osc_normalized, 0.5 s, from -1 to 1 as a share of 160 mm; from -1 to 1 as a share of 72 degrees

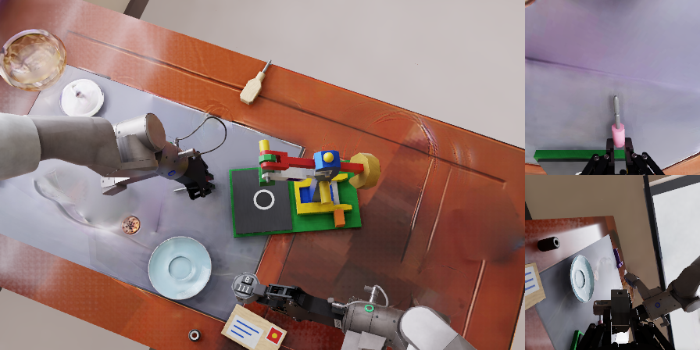R 248 1 142, -6 97 -22, 24 23 94, 22. L 426 178 16, 18 -31 -93, 87 49 0, 12. Camera 149 -37 1093, 29 11 -95, 35 -94 0

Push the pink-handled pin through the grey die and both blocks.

[0.000, 0.000, 0.000, 0.000, 0.000, 0.000, 0.80, -0.024, -0.039, 0.191, -0.027, 0.030, 0.038, 1.00]
